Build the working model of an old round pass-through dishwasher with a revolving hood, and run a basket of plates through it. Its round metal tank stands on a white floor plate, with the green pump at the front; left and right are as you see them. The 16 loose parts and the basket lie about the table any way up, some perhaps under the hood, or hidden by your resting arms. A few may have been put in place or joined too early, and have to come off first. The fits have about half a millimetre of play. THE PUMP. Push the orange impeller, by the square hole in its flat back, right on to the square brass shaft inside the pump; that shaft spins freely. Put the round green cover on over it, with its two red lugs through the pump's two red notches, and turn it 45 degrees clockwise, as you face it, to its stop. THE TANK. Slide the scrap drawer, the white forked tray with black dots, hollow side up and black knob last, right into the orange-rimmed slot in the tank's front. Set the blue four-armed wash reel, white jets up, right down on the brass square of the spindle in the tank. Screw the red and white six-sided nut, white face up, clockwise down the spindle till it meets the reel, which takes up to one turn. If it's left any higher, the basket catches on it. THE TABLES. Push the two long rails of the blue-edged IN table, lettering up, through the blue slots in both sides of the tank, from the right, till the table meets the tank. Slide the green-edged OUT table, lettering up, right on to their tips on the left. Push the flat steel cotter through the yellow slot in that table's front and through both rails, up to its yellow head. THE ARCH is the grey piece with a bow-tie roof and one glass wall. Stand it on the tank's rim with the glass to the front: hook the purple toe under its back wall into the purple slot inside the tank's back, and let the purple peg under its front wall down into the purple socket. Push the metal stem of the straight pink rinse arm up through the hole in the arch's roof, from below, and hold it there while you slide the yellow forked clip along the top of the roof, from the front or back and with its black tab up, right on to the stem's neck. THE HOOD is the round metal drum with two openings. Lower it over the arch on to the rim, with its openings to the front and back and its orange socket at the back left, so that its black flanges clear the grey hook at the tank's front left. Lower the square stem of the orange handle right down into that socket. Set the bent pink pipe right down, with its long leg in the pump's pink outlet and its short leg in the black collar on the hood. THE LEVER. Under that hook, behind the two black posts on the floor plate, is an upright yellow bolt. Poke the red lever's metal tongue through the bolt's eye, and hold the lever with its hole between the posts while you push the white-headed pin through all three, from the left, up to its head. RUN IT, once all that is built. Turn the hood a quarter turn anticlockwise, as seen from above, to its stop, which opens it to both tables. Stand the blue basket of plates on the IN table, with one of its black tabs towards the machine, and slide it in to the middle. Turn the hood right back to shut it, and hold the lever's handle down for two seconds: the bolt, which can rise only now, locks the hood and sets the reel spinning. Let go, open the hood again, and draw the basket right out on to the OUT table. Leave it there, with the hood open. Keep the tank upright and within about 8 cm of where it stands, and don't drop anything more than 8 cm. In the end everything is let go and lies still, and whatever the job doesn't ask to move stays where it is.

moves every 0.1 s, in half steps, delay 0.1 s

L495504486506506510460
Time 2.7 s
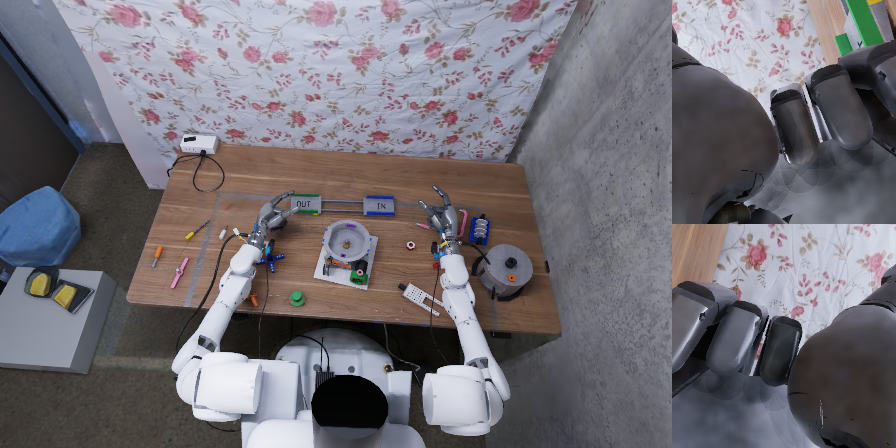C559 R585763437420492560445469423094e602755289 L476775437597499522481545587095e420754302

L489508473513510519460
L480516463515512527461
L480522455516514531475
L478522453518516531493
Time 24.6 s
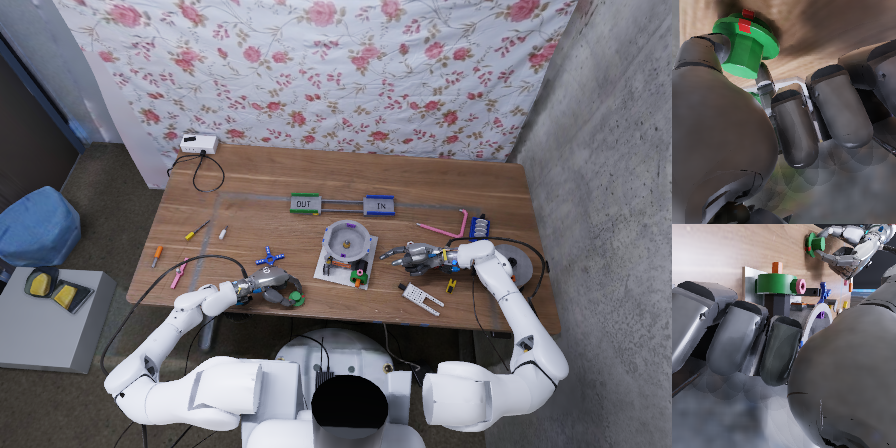C559 R553777382417514447521419446094e626729296 L476807365545587478542501591024e394733286

L498480504
L498460504
L498446504
L498442500
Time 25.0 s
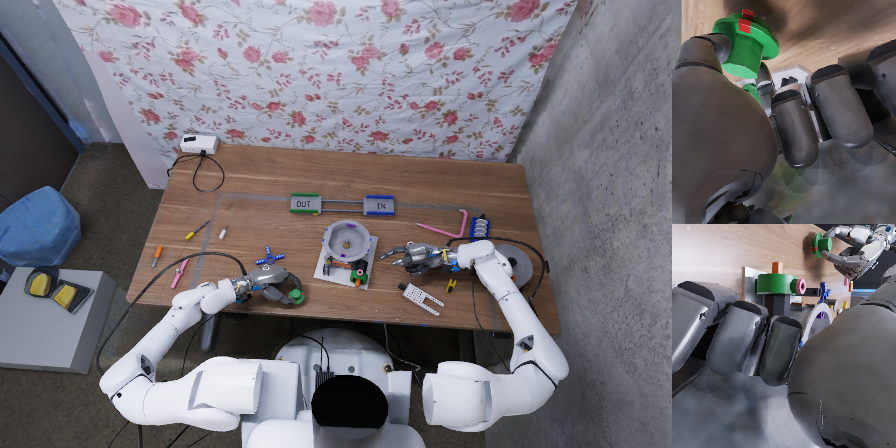C559 R553777382417514447521419446094e626729296 L476801365546586478542501591024e392731285

L498464498
L498490498
hold
hold
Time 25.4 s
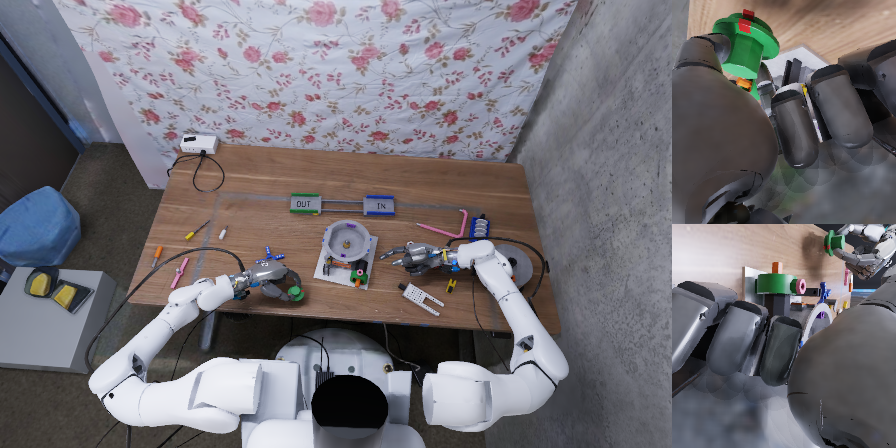C559 R553777382417514447521419446094e626729296 L476795365545586478542500591024e390726285

hold
L508498496507506512490
L518496489511512521490
L529488485513518525490
L531490482515520527490
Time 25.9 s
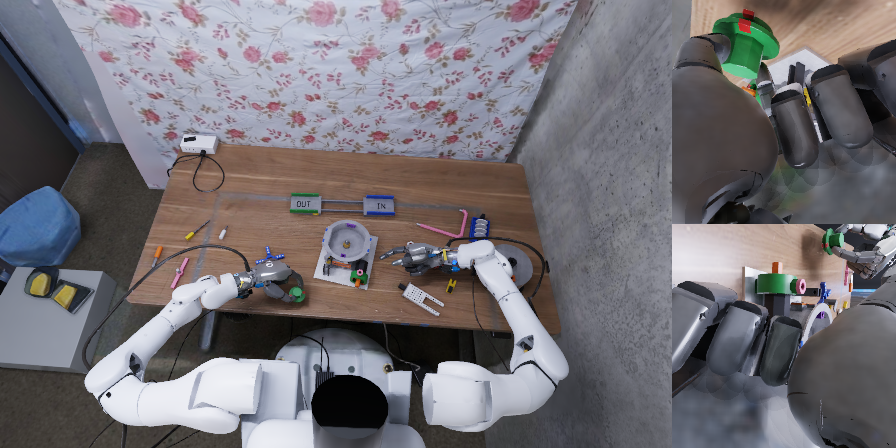C559 R553777382417514447521419446094e626729296 L478796364535592480547501588024e389723285

L533488482517522527490e502502500
L533486484517520529490e506512500
L535484488517518527490
L535484484517520527490
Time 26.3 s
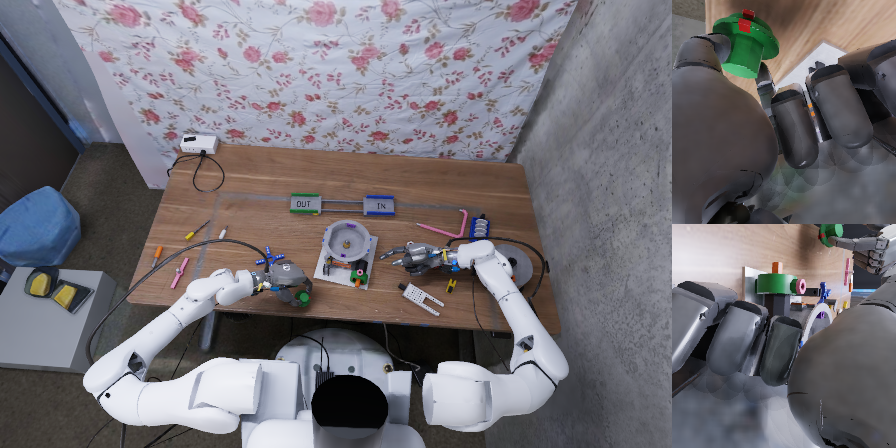C559 R553777382417514447521419446094e626729296 L483795360510599488559504581024e389723286

L535484484517520527490
L539484484517522527490e517530519
L539486484517522527490e521538525
L541484486517520525490
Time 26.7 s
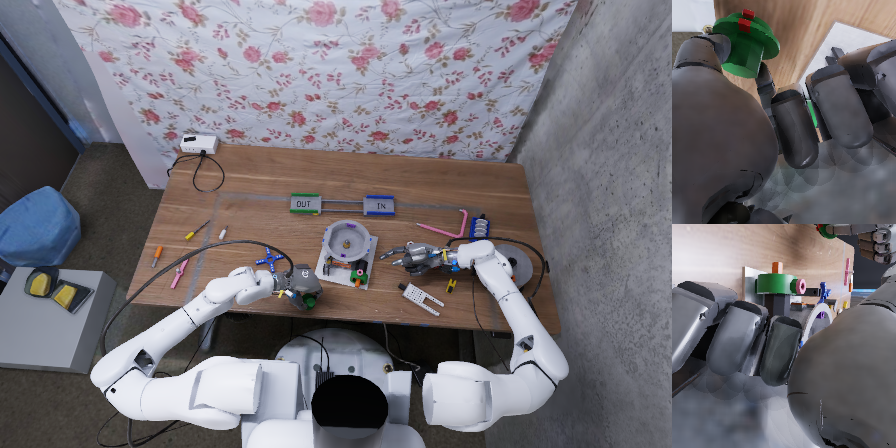C559 R553777382417514447521419446094e626729296 L488794356487599499569510572024e391726290

L541486484517520525490
L541486482515520525490
L543486482515522525490
L543486482517522527490
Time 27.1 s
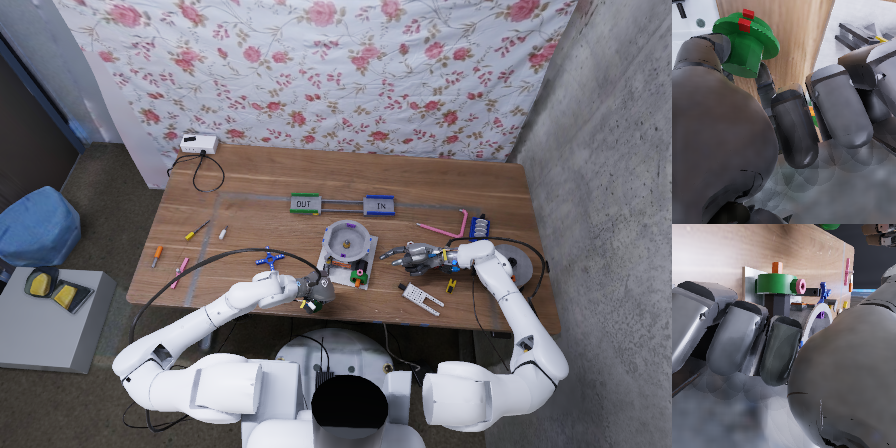C559 R553777382417514447521419446094e626729296 L494793353467593513575517564024e397735297

L543488482517522527490
L545490480515524525490
L543492486515526523490
L544492492515526523490e559516567
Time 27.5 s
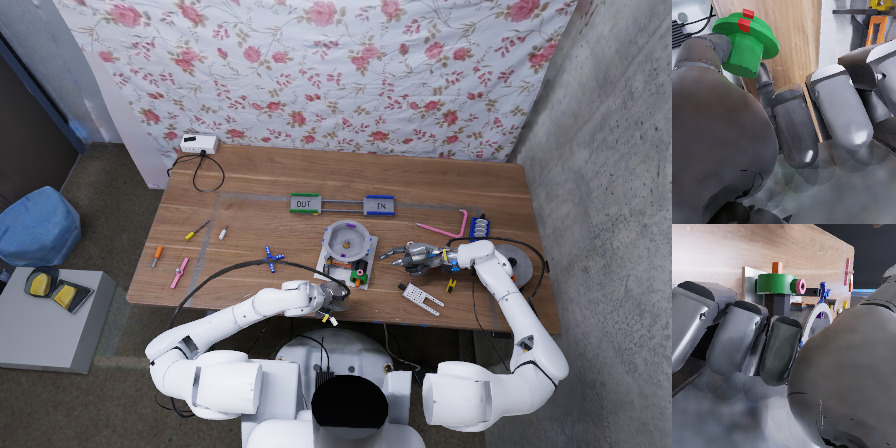C559 R553777382417514447521419446094e626729296 L501791350451582530579527554024e409744306

L541498510515528521490e550496576
L539500524515534517490
L528506549510534508490
L521510567506532498490
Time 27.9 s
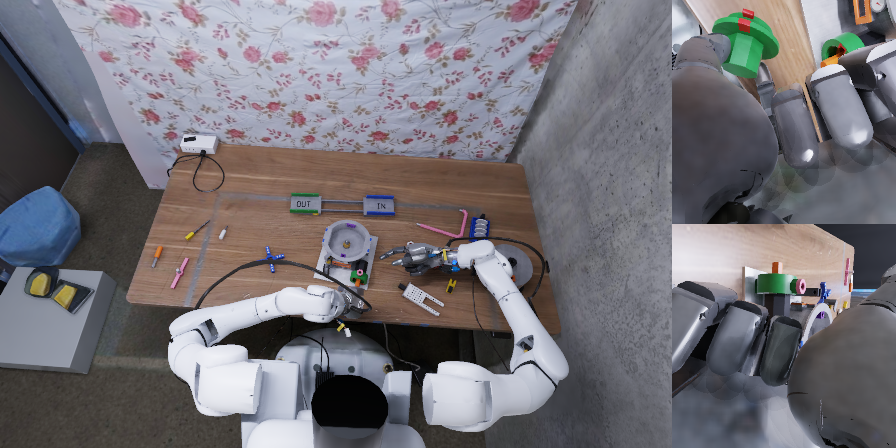C559 R553777382417514447521419446094e626729296 L508792352451572548586533539024e417744318

L505506562504520498490e486456543
L504508552508522494490e479460527
L514514547509532488490
L514522531513532487490
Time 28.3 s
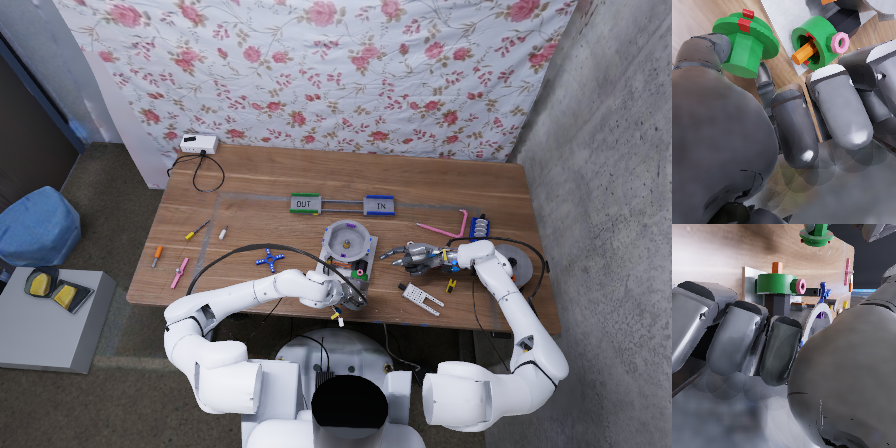C559 R553777382417514447521419446094e626729296 L513794362466572560594526522024e415738324

L513520519517528485490
L518524493515530485490
L519526483515530485490
L521526477517528483490
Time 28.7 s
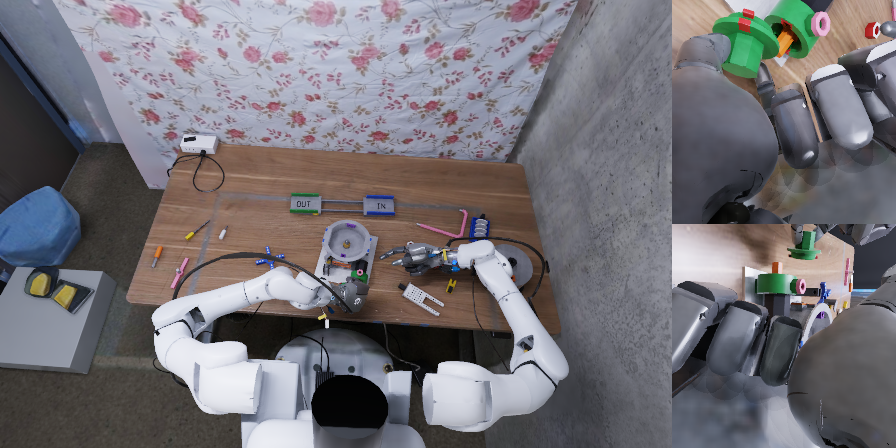C559 R553777382417514447521419446094e626729296 L516797366486567573599515505024e410735321

L521528473517528483490
L521530471515528483490
L519526477513524485490
L507522486508514492490
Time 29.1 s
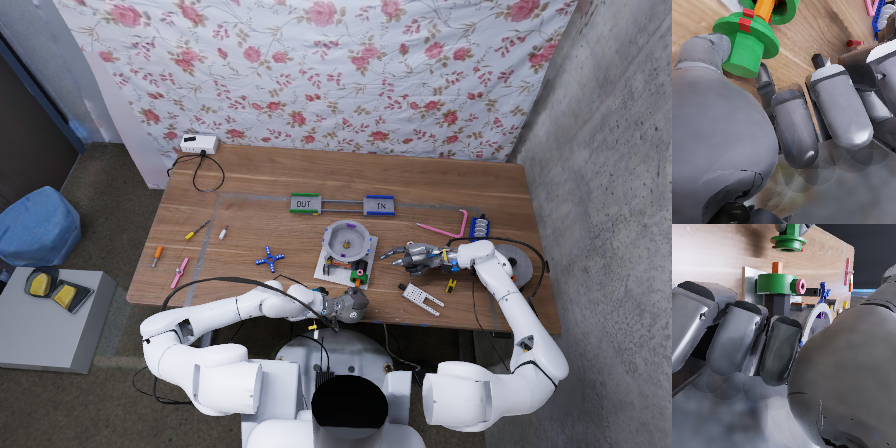C559 R553777382417514447521419446094e626729296 L522801363514554583598501483024e404735314

L504514500502506498490
L503508512
L505502518502502498490
L505500520
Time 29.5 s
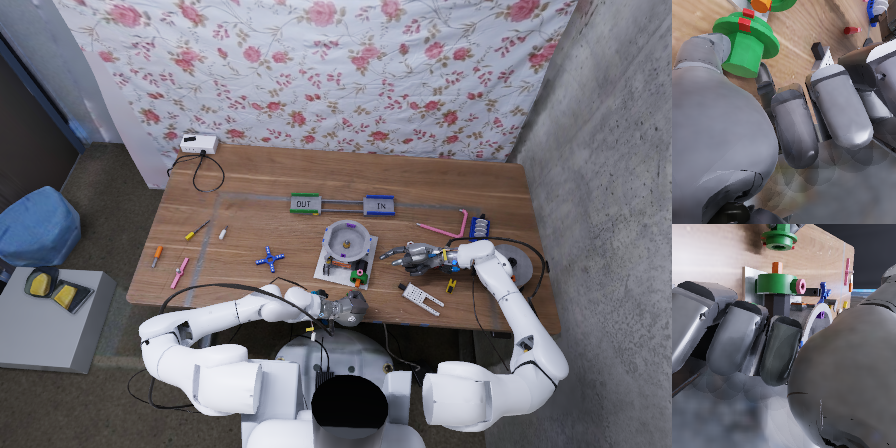C559 R553777382417514447521419446094e626729296 L523804363519552583598499478024e403735312

L505500518
L507500518
L505500514502502500490
L502500510
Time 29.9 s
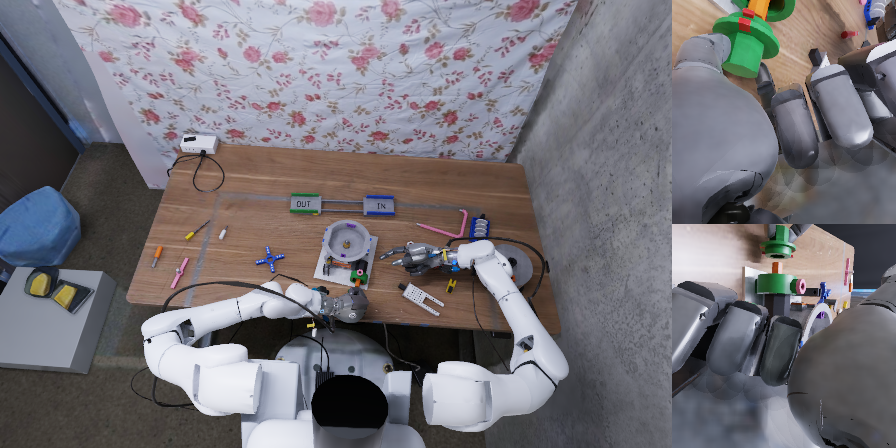C559 R553777382417514447521419446094e626729296 L524804365520551584597499477024e404736314

L500500506
hold
hold
hold
hold
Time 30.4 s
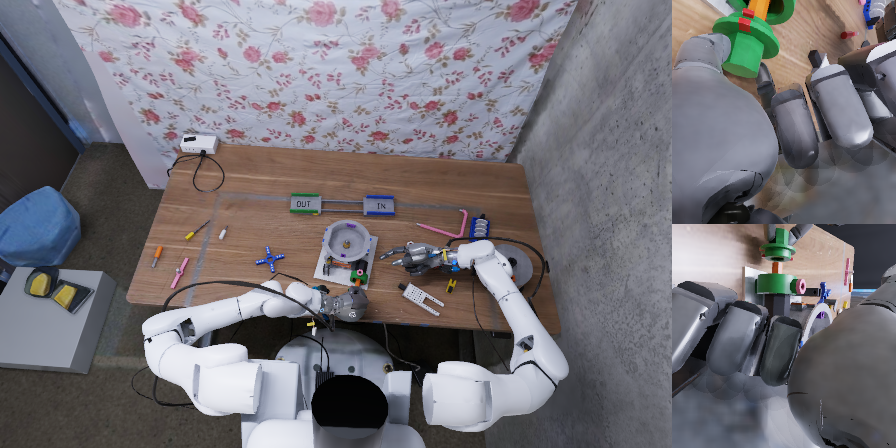C559 R553777382417514447521419446094e626729296 L524804366520551584597499477024e405736314

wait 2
L502498504
L504498510
L502498510
L500500510
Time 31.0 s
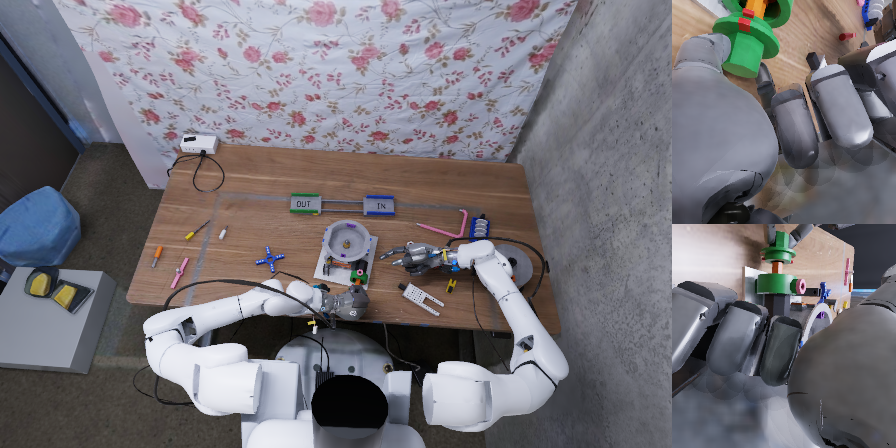C559 R553777382417514447521419446094e626729296 L525803367521551584597499477024e405736315

L500500510
L502500510
L502500506
L500500502
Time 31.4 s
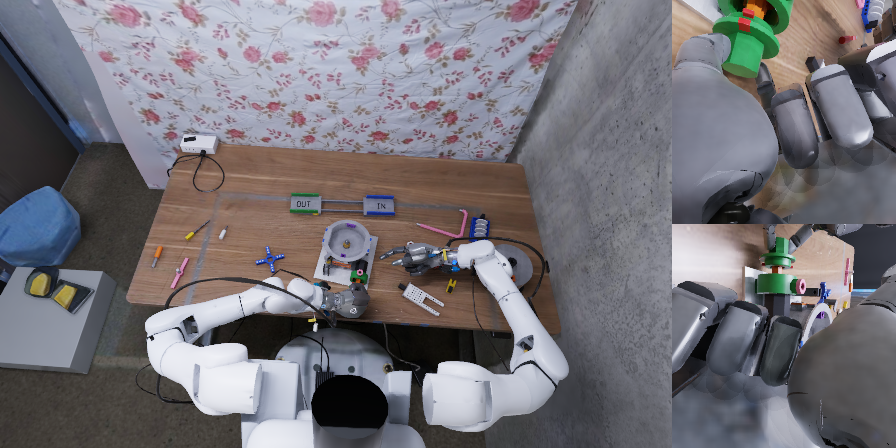C559 R553777382417514447521419446094e626729296 L525804369521551584597499477024e406736316

hold
hold
L500500508
L501500514
L503500518
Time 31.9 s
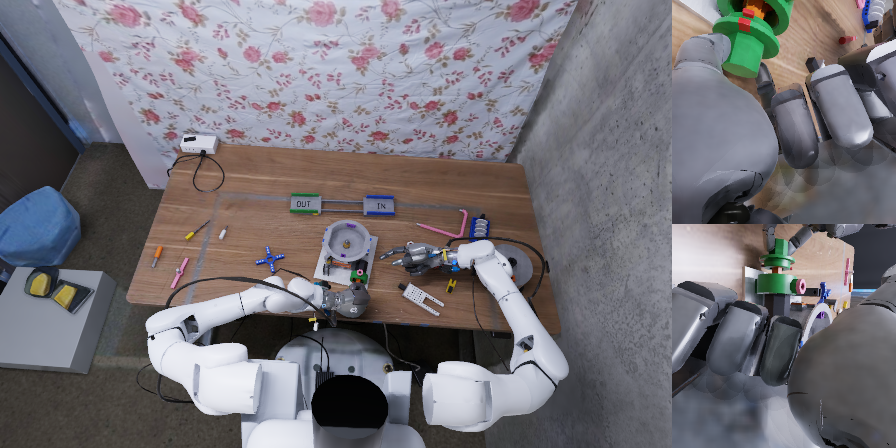C559 R553777382417514447521419446094e626729296 L526804370521551584597499477024e406736316

L503500512
L502500508
L500500508
L501500512
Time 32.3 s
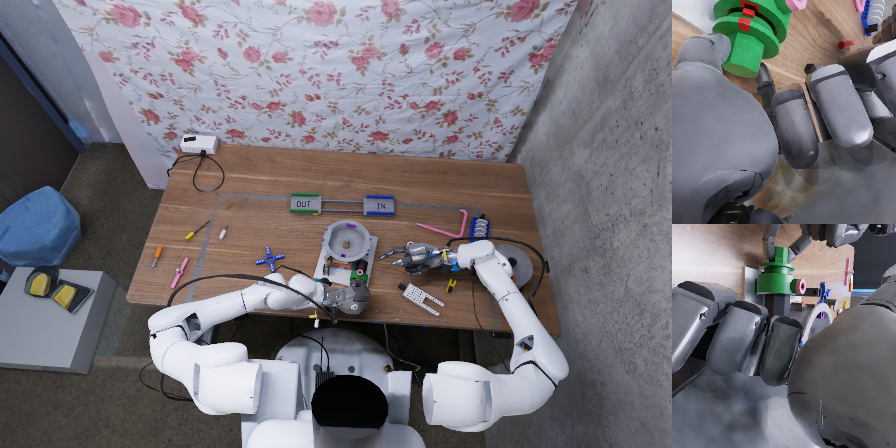C559 R553777382417514447521419446094e626729296 L526804372521551584597499477024e407736317

L503498512
L500498510
L498500506
L498500506
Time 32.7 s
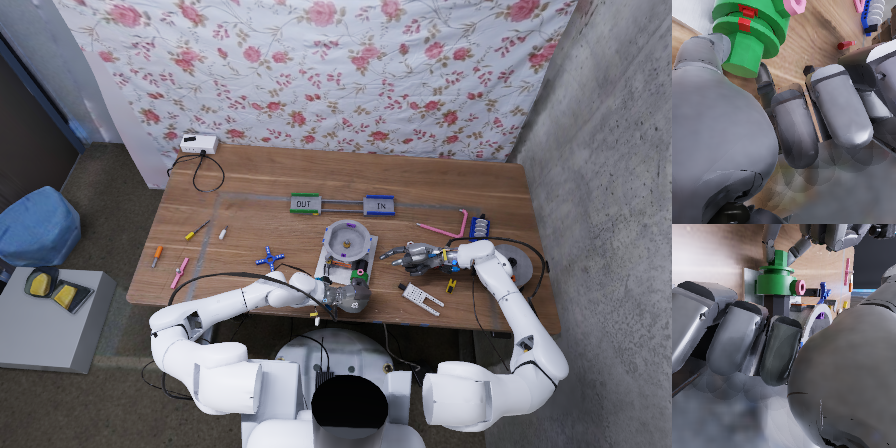C559 R553777382417514447521419446094e626729296 L527804373521551583597499476024e408736318

L498500506
L498500506
L498500506
L498500506
L498500504
L498500502
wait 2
L500500504
L502500508
L502500510
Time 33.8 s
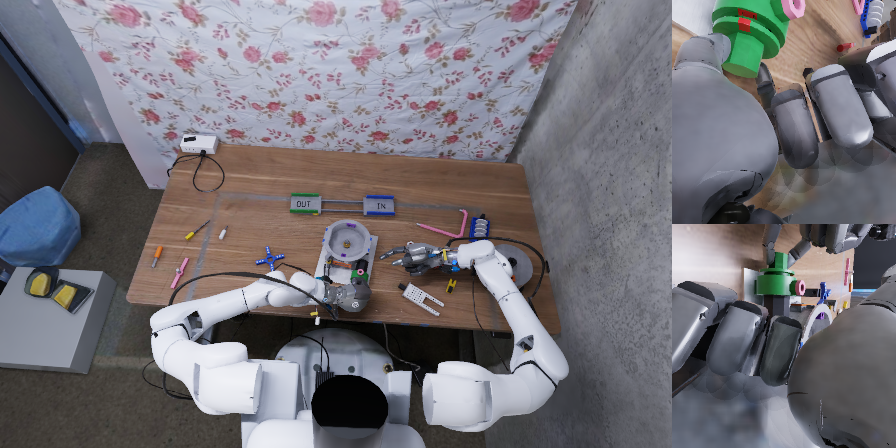C559 R553777382417514447521419446094e626729296 L527803374521551584597499477024e408736318

L502500510498498500490
L502500506
L500500504
hold
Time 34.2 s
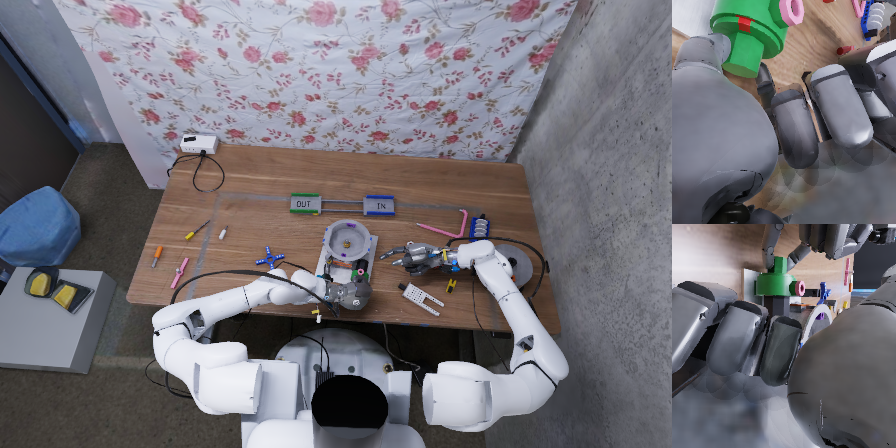C559 R553777382417514447521419446094e626729296 L527803375520551583597498477024e409737319

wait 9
L500500502502500510490
L500500500505500520490
L500500500507500526490
L500500500507500526490
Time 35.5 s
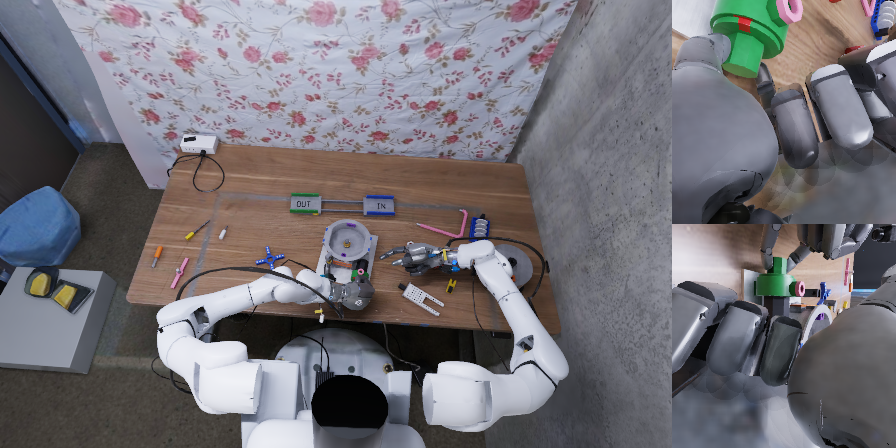C559 R553777382417514447521419446094e626729296 L528803375516552584597505478024e411737322

L500500500507500526490
L500500500507500528490
L500500500507502528490
L502500500505502526490
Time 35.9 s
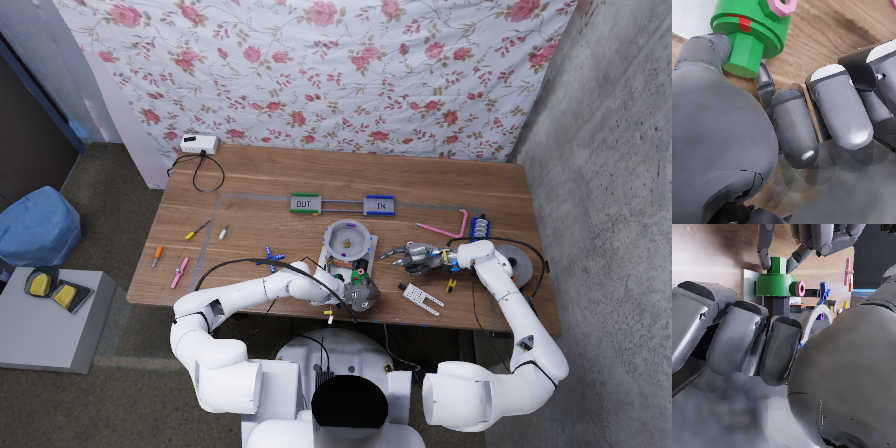C559 R553777382417514447521419446094e626729296 L528803375505549587594527479024e421739329

L502500500505502526490
L502500500507502526490
L502500500507500526490
L502500500505500526490e556484537
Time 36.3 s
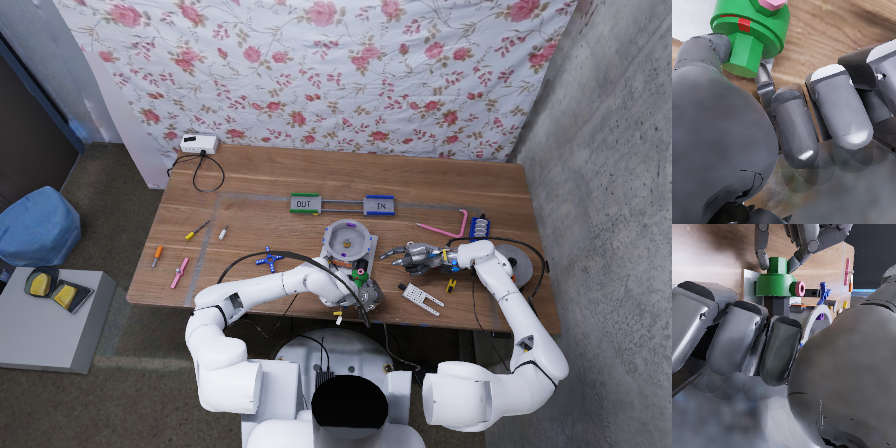C559 R553777382417514447521419446094e626729296 L528803375496546589587545481024e433740334

L502500500505502526490e554472543
L500500500507502528490
L502502500507502528490
L504502500507502526490e560468531
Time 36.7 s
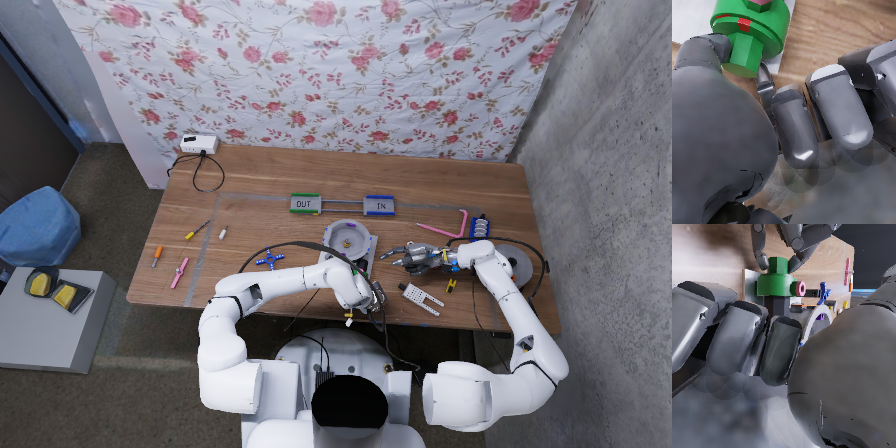C559 R553777382417514447521419446094e626729296 L528803375489541590579559483024e444737340

L502502500505502524490e554456537
L502502500507502526490
L502500500505502516490
Le510488508
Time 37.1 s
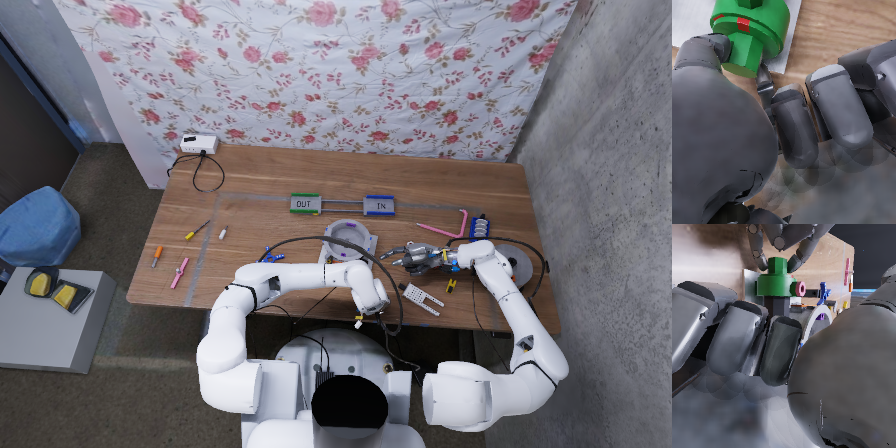C559 R553777382417514447521419446094e626729296 L528803375482535592567573486024e455732345

Le500490506
hold
hold
hold
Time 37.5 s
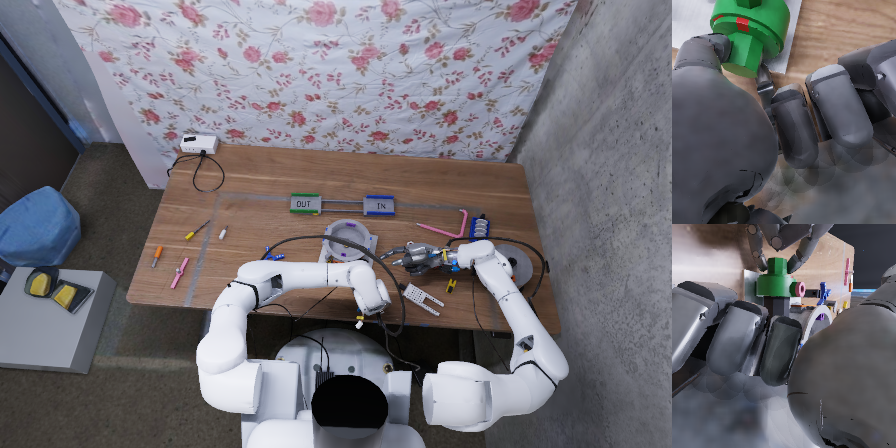C559 R553777382417514447521419446094e626729296 L528803375481534592565574486024e457730346

L500502498500500500523
L500502498500500500523
L500500498500500500516
L500502494
L502502494
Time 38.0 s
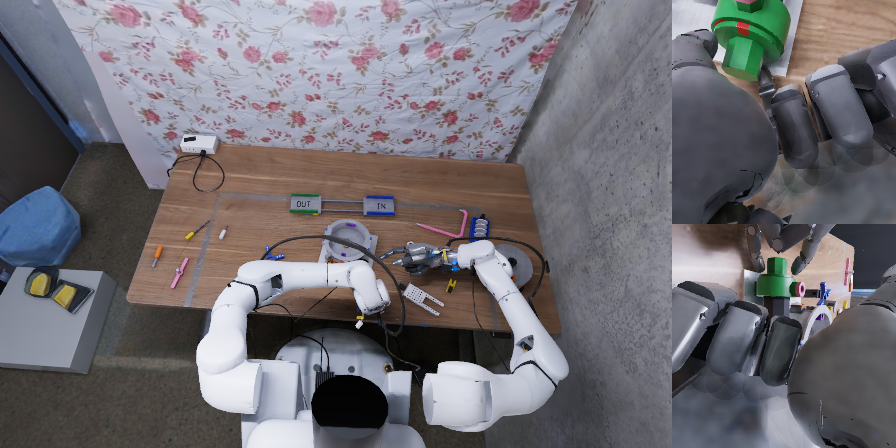C559 R553777382417514447521419446094e626729296 L528803376481533592565575486041e457730346

L502504494
L502504494
R508506492508502490471 L505494472
R517514485515506479471 L510486451
R523518479519506475491 L490474454491498488500e463476516
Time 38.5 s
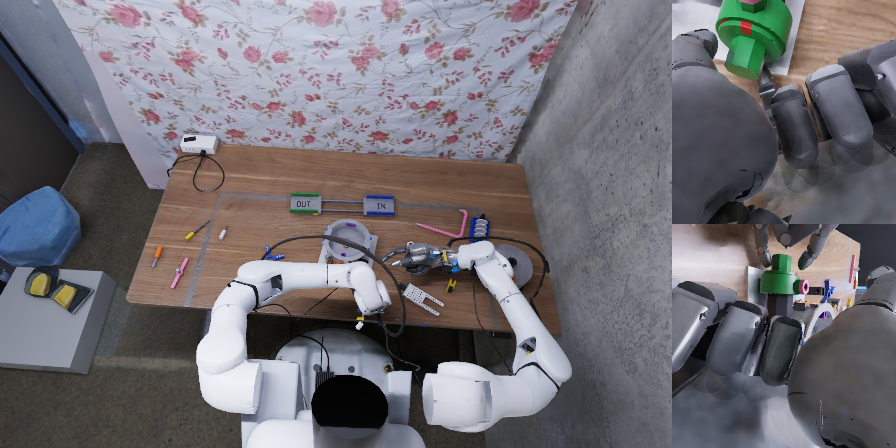C559 R555778382416521449515420442069e627727293 L528801374480533592565575487041e456730346

R523518473519506473500 L465462470485492479500e417460524
R513512479511504481500 L464464498493494486500
R509510480509502486500e508486466 L464468506491492486500
R513514481513506481500e508486458 L454466504485490479500e410470498
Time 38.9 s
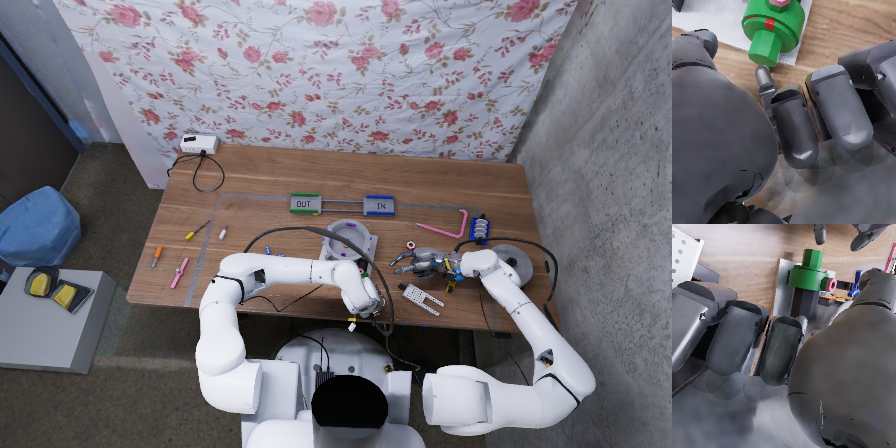C559 R559781379419539456500426433064e632719285 L523795369480541589573567485041e445725348

R517514481513506481500 L449462514489488479500e408468494
R515512479513504481500 L447464523493486480500
R517516479515504479500e504490456 L447470525493484478500
R513514477513504481500e498510452 L449474526493484480500
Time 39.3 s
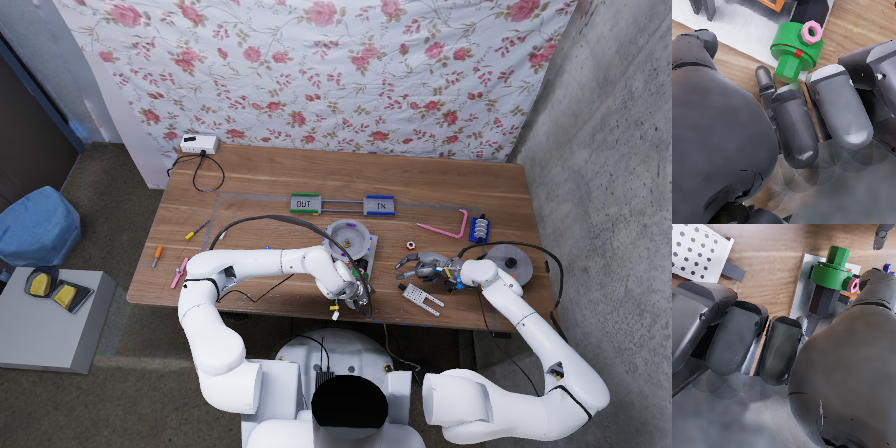C559 R562783376424555465487434426064e634715277 L513788373479550584583554488041e427720346

R511512479511506483500 L449480530495482482500
R513510483513506481500 L450484538497480482500
R513512481513506481500e492518452 L448486541497480484500
R513514479513506481500e488526449 L448486541497480484500
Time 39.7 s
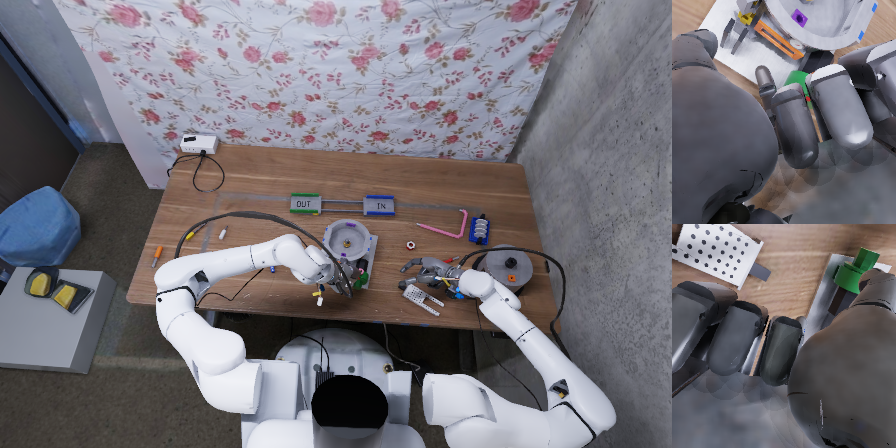C559 R566786373432568474475445420064e634716268 L502784381476555580591542498041e413716339

R511512479513506483500 L448488543497480482500
R513512481513504481500 L450490540497480482500
R513514479511506481500 L448490543497478484500
R513514479513506481500e490506458 L446490545497478484500
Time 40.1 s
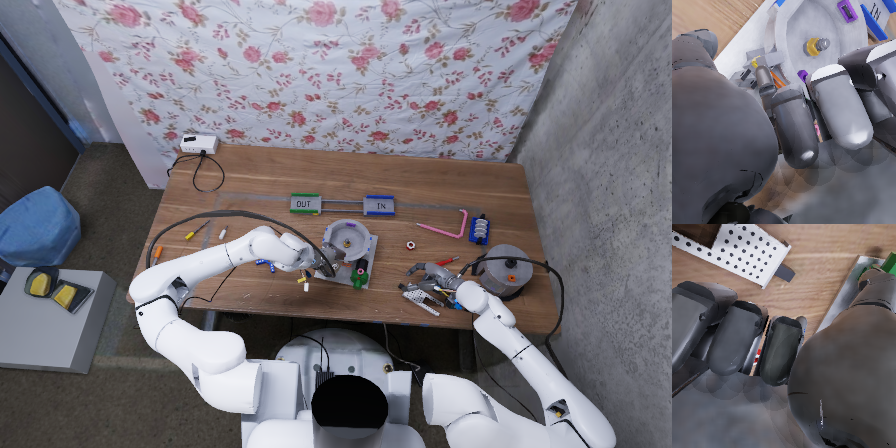C559 R569789370441579485465458416064e632718260 L492780390472559576594531511041e403713331

R513516477513506481500e490506460 L448490545499478484500
R511516477511506483500 L446490545499478482500
R511516477513506481500 L448492543497478482500
R513516479513506481500 L446492545497478484500
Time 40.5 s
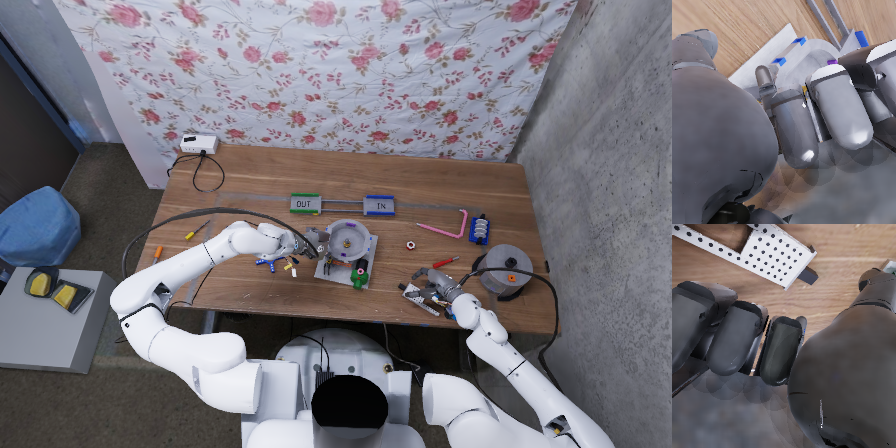C559 R573791368453588497455473415064e630719253 L482777400468563571595519526041e396709325

R511520473511506481500 L450490542497478484500
R511520475511506481500 L452490540495478484500
R507520476509504484500 L460492534495480486500
R501516482504502492500 L475498519498488492500
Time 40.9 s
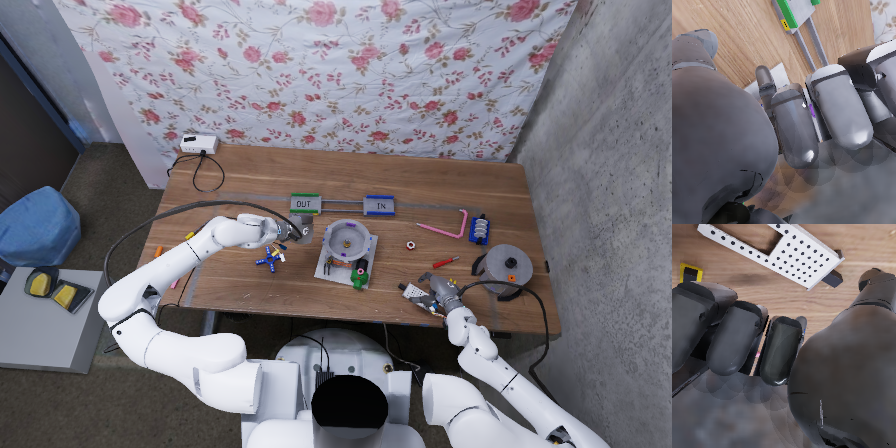C559 R577794365466594508449489415064e630718248 L472774410465568565591509540041e393707321

R503514484504502492500 L485498513494488492500e502512498
R510510490507502488500 L487496513490484490500e506514502
R503514484506502490500 L485494517492482490500
R501512486506502492500 L489496513492486492500
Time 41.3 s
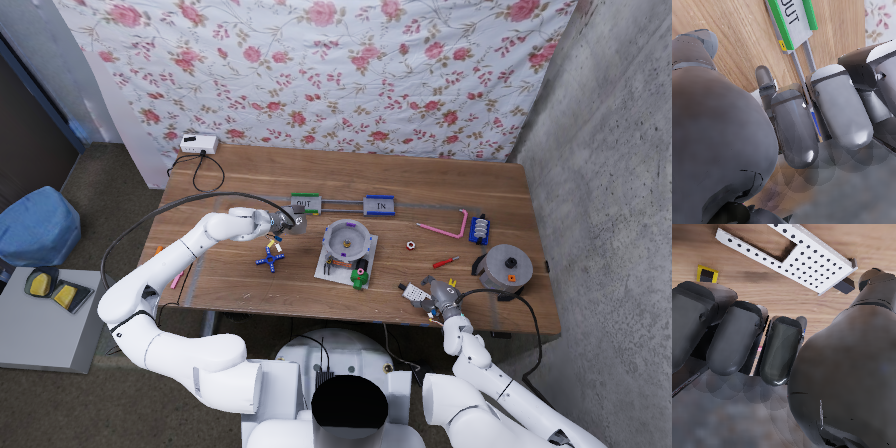C559 R579796363474596514446498416064e629718247 L468772414462572558587506549041e393707320

R499508488 L496500506494494496500
R498506492 L498498506496494496500
R500502496 L498496506496492494500
R500502498 L494494508496490494500
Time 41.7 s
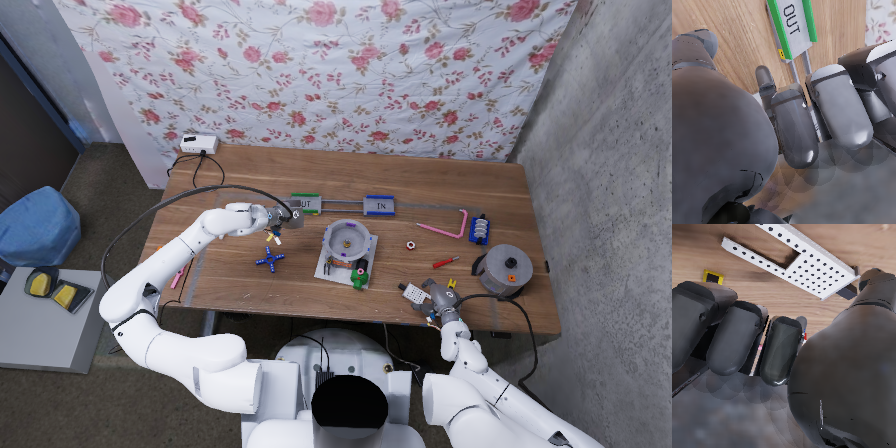C559 R579797361476596516446501416064e629718246 L466772416460575553583506555041e394707321

L494494508494490496500
L496494508494490496500
L500496506498496496500
hold
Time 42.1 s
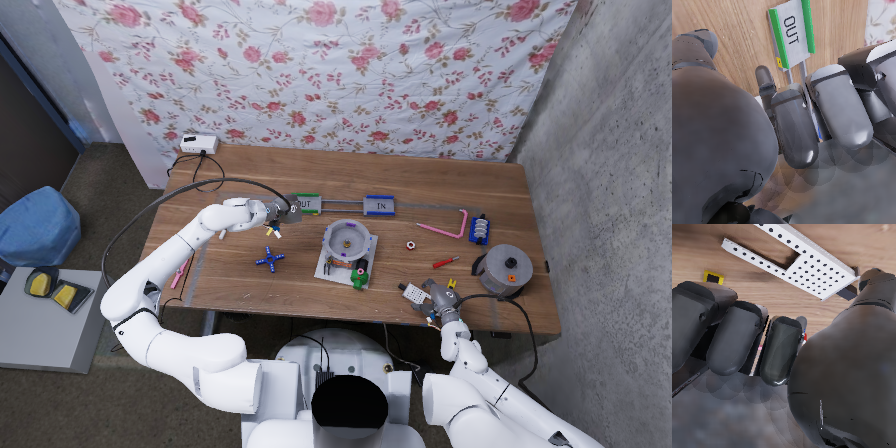C559 R579797361476596516446501416064e629718246 L464771418459578547580506560041e394707322

L504502498
L504502496
L504502496
L502504496
L504502496
L504502496
L504504496
L504504496
L504502496
L504502496
L504504496
R507520516 L504504496
R514542531500502500500 L504502496
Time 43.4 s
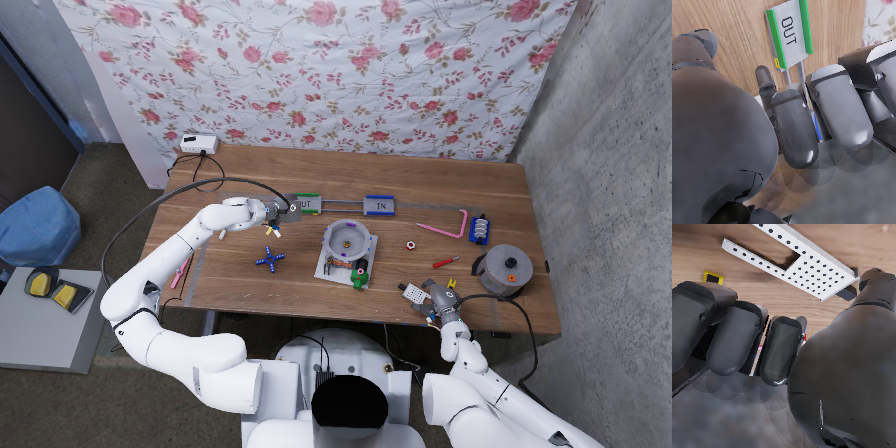C559 R579798362476596516446501416064e629719247 L464770418459578548580505560041e394707322

R514550533 L504502496
R505548528 L504504496
R499540518 L504504496
R495532512 L504504496
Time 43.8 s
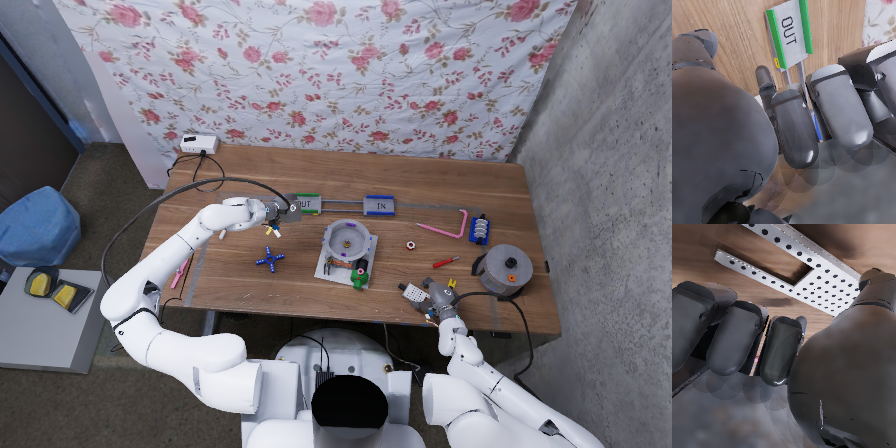C559 R581807367477596516445501416064e628724252 L464770418459578548580505560041e394707322

R494516506 L504504496
R496504502 L504504496
R498498504502502500460 L504504496
R500498504502502500460 L502502498
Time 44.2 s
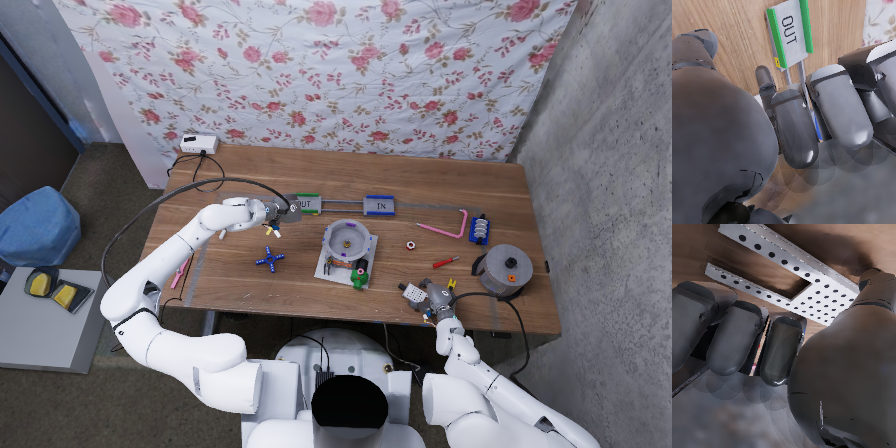C559 R580810367477596516445501416055e628726254 L465771418459578548580505560041e394707322

R500500500500500500460
R500500500500500500460
R500500500500500500460
hold
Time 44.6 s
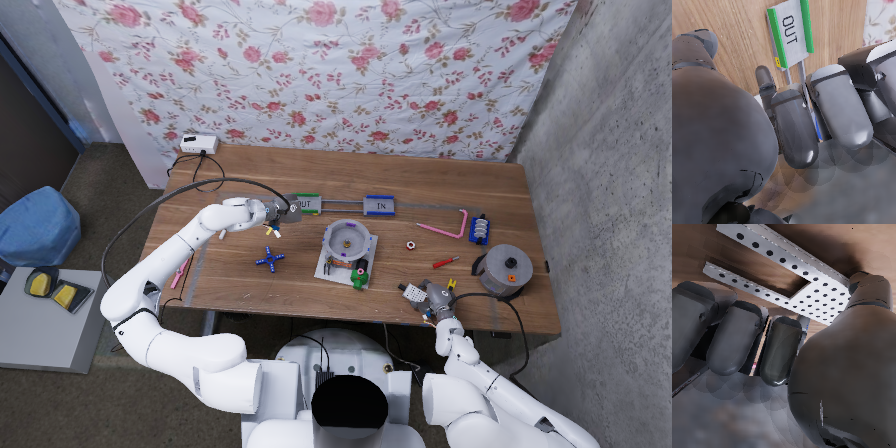C559 R580810367477596516445501416047e628726253 L465771418459578547580505560041e394707322

hold
R500480500
R500460500
R500440504
R500434504
R500458504
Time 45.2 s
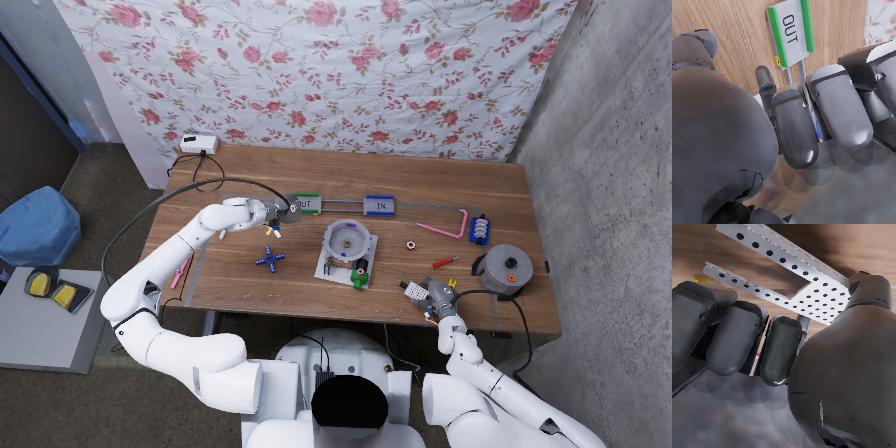C559 R580803367477596516445500416047e629723253 L465771418459578547580505560041e394707322

R500484502
hold
hold
hold
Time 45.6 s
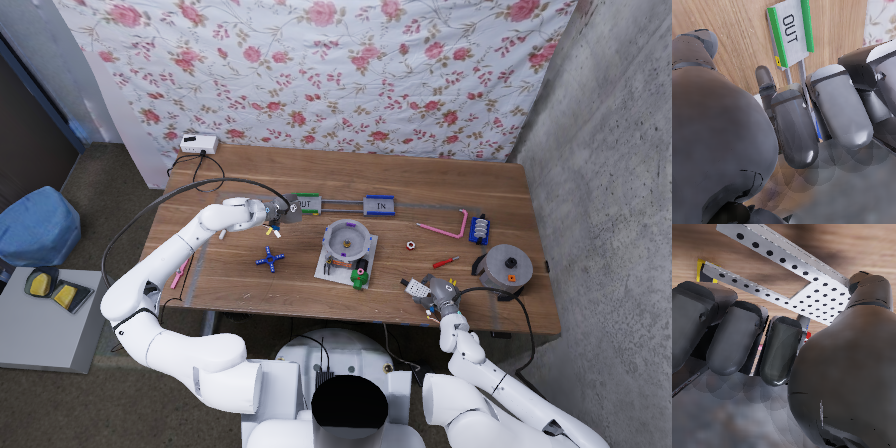C559 R580799367477596516445501416047e629721252 L465771418459578547580505560041e394707322

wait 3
R479484513503500512490 L506492500492494490484
R455470524505498522490 L510484500485490481484
R446458537509496526490 L506476506485488479494
R446458539511498525490 L504476508487490481500
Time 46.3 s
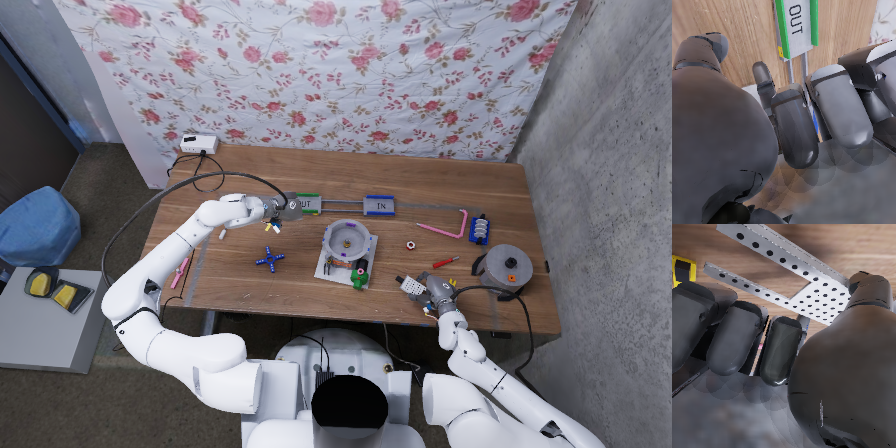C559 R574796370467593517446497416047e628723251 L467769416465585539577502563027e395707323

R452462534509498524490 L504478506487490483500
R449464532507498526490 L506480506487490483500
R448462535509498528490 L506478506487490481500
R449464532509498526490 L506480506487490483500
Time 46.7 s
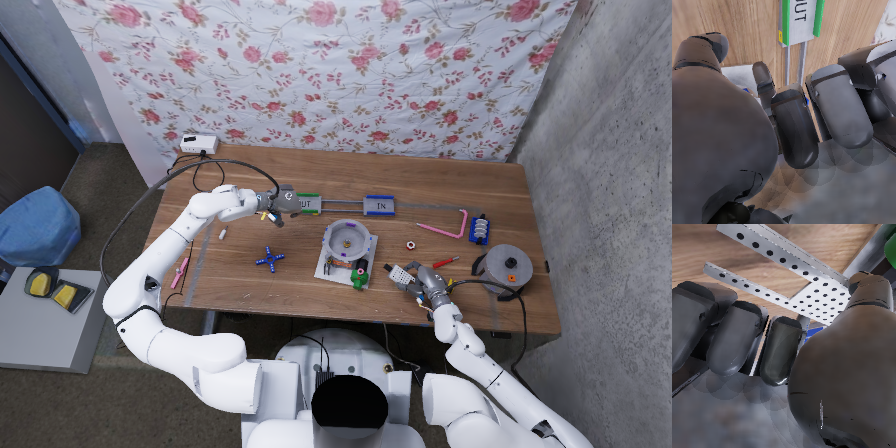C559 R565789375453586521448492415047e626728252 L469766417474592529573499568027e395707324

R449466530507498524490 L504480506487490483500
R447462533507498526490 L506480504487490481500
R447462533509498526490 L504482506487490483500
R447464533509498526490 L506482504487490483500
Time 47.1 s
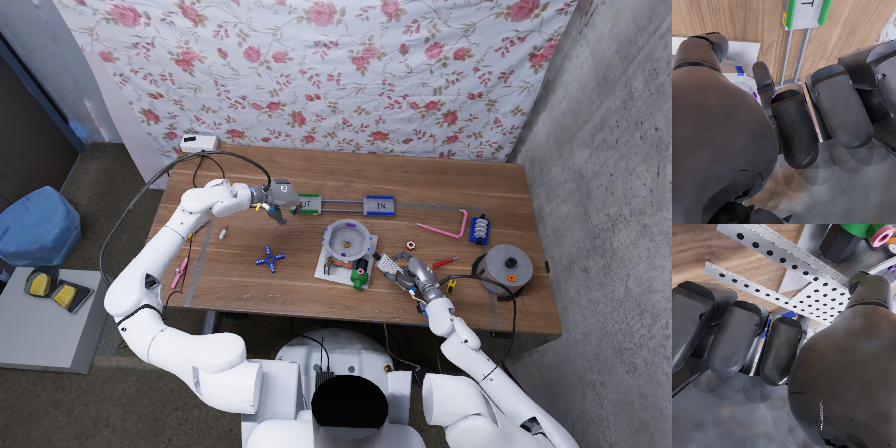C559 R553781382436572525452487413047e622736254 L471762417488598516568496574027e396707325

R445466533507496526490 L506482504485490483500
R447466533507496526490 L504484504485490483500
R447464533507498526490 L506484504487490483500
R445464533507498526490 L506484504487490481500
